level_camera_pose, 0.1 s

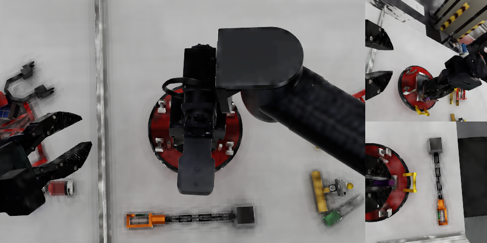R 20 960 209, -2 99 -11, -100 -1 5, 9. L -160 860 205, 60 57 56, 32 47 -82, 35. Camera 1071, 0 97 25, 100 0 0
R505740302498599489400499505009 L460715301560557556532547418035

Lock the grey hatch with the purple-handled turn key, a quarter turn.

R505740302499599489400499505000 L460715301560557556532547418036
